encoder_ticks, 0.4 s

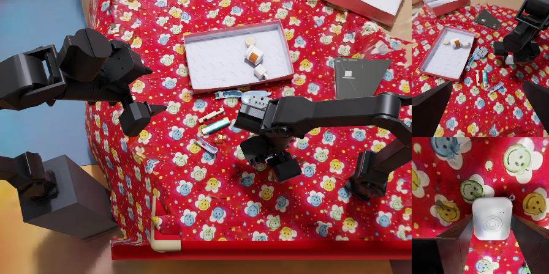R joints 20 90 48 -47 0 -40, 83 -178 23, 1 2 -100, 93 36 2, 40. L joints 2 70 74 -45 1 0, 131 87 285, 27 -70 -66, -93 -38 2, 86. Camera -217 -28 934, 35 2 -94, 0 -100 -2
2278,3069,2594,1515,2054,1591,40,2066,2841,2892,1531,2059,2042,86

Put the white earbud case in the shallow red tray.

2201,3039,2737,1334,2048,1604,0,2066,2841,2892,1531,2059,2042,86
